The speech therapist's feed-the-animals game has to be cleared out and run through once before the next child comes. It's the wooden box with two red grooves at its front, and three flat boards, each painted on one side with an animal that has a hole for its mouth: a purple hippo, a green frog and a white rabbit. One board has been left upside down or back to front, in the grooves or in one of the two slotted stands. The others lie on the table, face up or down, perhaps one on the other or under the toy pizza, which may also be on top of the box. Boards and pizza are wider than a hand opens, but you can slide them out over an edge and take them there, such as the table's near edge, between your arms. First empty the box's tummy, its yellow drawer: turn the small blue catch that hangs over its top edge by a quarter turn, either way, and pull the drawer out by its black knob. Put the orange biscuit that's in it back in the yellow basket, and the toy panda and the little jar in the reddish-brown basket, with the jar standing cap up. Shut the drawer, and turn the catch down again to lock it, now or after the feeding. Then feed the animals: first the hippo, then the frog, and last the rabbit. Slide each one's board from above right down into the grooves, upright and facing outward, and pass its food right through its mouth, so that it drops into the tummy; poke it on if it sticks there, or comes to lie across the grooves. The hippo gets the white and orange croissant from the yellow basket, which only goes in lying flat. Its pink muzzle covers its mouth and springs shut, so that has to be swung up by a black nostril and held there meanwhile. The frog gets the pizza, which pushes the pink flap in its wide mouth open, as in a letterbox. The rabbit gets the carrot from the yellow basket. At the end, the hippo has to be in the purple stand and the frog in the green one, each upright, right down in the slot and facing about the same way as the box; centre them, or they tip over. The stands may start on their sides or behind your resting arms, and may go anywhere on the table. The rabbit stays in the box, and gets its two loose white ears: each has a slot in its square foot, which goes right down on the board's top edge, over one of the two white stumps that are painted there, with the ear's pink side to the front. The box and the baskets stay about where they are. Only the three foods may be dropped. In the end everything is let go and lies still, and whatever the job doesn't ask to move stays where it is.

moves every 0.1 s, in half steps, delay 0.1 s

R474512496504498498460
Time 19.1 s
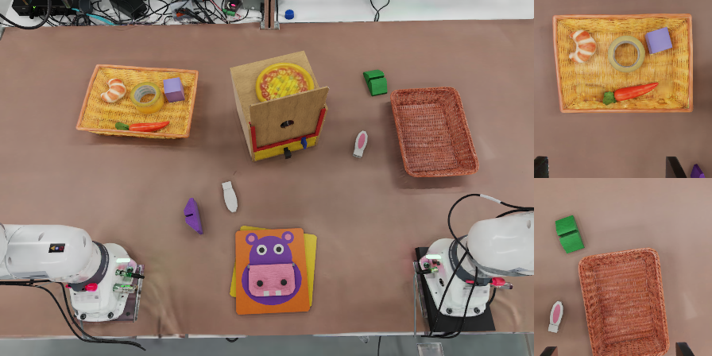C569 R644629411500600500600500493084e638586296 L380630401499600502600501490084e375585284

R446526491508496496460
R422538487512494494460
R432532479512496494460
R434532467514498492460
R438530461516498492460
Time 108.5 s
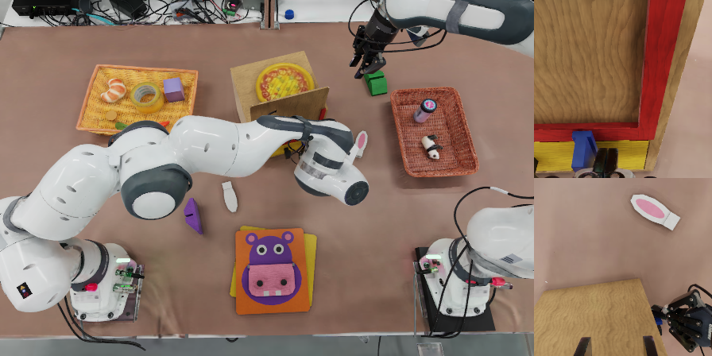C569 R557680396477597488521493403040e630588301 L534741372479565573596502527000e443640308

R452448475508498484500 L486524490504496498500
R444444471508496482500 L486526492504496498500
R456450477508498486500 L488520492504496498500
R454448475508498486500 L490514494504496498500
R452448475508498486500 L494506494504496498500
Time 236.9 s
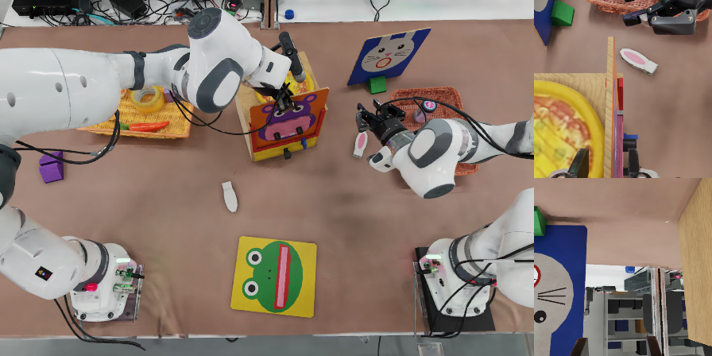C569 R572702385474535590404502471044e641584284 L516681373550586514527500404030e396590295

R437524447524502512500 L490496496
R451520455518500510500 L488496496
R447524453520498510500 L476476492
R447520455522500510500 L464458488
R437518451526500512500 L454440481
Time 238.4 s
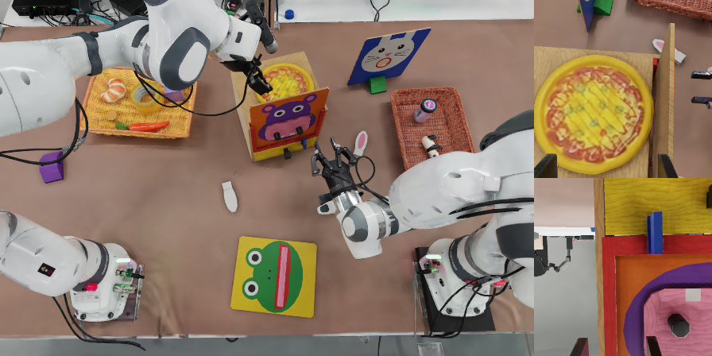C569 R540716361473501596404503473044e590600283 L497668382544587521538503407074e388586286

R440508461526498512500e422568481 L446506539492484508500
R433506455528498514500e420578479 L437506549494480510500
R446500465524498512500 L452502537494486508500
R468496482516498512500 L452504539494484508500
R488486494512498510500 L447504541492484508500
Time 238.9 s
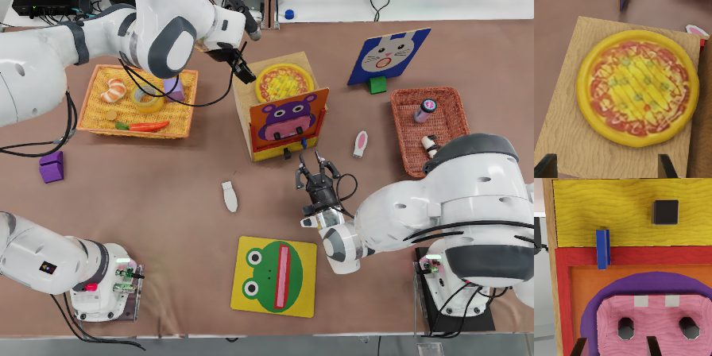C569 R529722353472490595404504472044e576611280 L484670392537590524548504412074e386586287

R498472502510498510500 L439506551492480508500
R502464502508498510500 L456504539492486506500
R502464502508498510500 L453508541492484508500
R504470500506498508500 L451514543492484508500
R504476498 L443518551492480508500
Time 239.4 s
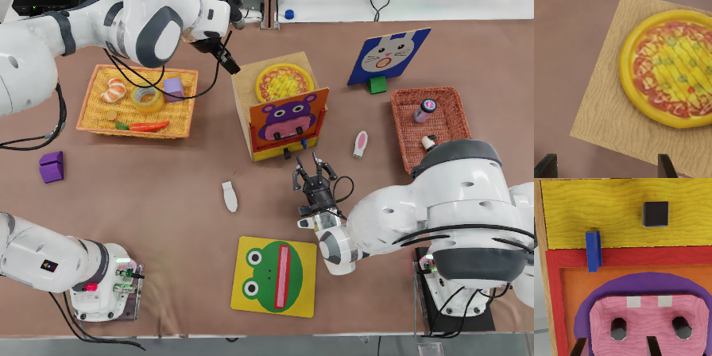C569 R528720353472485595404501472044e574614280 L472671399530592526557505418074e385586288

R504484498 L459516544492486506500
R504488498 L457522545492486506500
R504492498 L455528547492484508500
R506494498 L447532553490482508500
R506496498 L463528546490486506500
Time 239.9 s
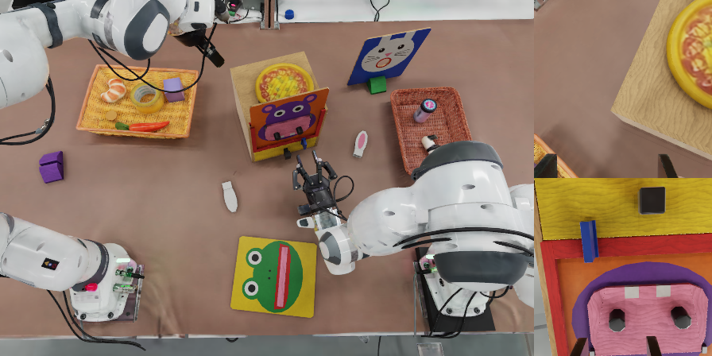C569 R528719353472484595404500472044e574614279 L459674406522593528565507425074e384586290

R504498500 L459530548490486506500
L455534549490484506500
L445538553490480508500
R498504500 L461532544492486506500
R498504500 L459532544492486506500
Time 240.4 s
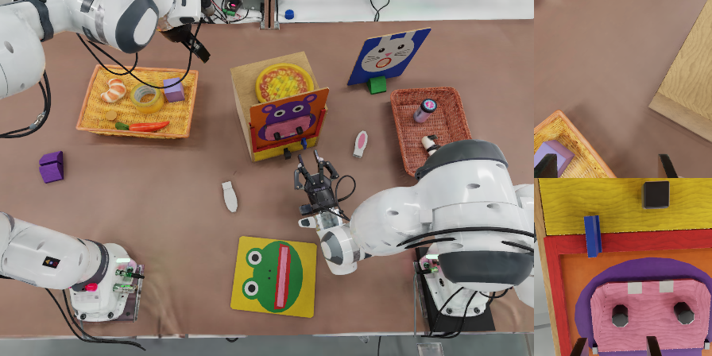C569 R529718353472484595404500472044e575613279 L447679413516595528573508432074e384587293

R498504500 L453534543490484506500
R498504500 L441540547490480508500
R498504500 L457534541492486506500
R498504500 L455536541492486506500
R498504500 L451540541490484506500
